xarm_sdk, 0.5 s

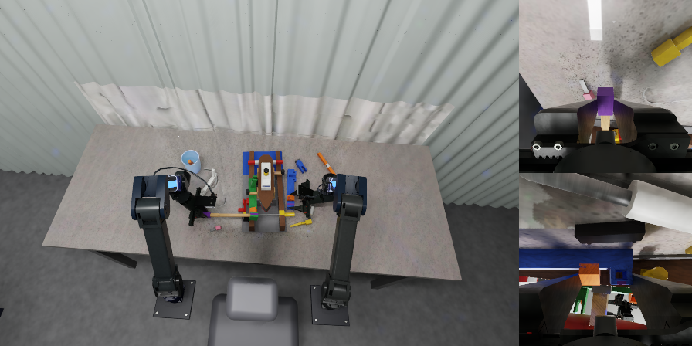R 395 -148 36, 2 85 -53, -100 2 0, 58. L 309 216 62, -13 -43 -90, 99 -2 -13, 20. Camera -82 -27 1173, 47 2 -88, 4 -100 0
right.set_servo_cartesian([395.0, -148.4, 35.9, 179.6, 58.3, -91.7])
right.set_gripper_position(585)
left.set_servo_cartesian([309.1, 216.3, 61.5, -171.9, 25.3, 92.1])
left.set_gripper_position(199)

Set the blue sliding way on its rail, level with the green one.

right.set_servo_cartesian([370.5, -167.3, 110.4, 174.7, 59.3, -94.3])
right.set_gripper_position(170)
left.set_servo_cartesian([309.2, 214.4, 62.5, -171.7, 25.6, 92.4])
left.set_gripper_position(0)
